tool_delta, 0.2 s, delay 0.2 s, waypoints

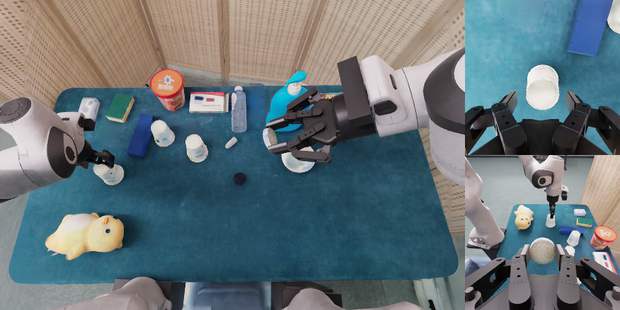R 82 415 201, -82 57 -1, -2 0 100, 37. L -424 743 259, 0 100 0, 100 0 2, 72. Camera 849, 0 93 37, 100 0 0

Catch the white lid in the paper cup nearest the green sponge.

R500499501500499500490 L499503499499499501501
